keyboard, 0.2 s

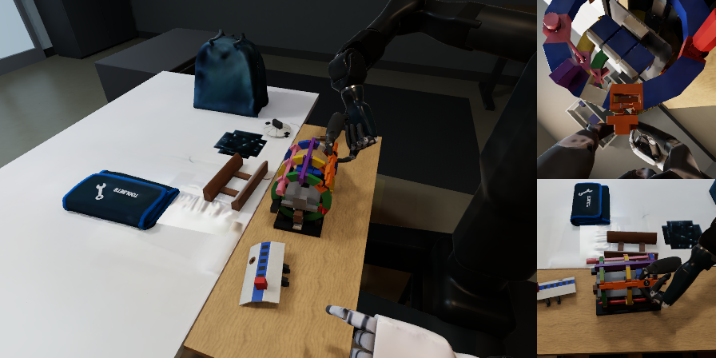R 150 422 594, -59 34 -74, 68 70 -21, 17, tips 9 94 176, 9 132 187, -6 89 119, -24 94 123, -44 99 121. L 100 424 221, -60 50 63, -71 -69 -14, 36, tips -14 98 176, -12 156 180, 3 103 116, 23 104 115, 41 111 118. Camera 570, 0 63 77, 100 0 0

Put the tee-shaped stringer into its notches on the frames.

R> a1 f2 i1 x17 L> z4
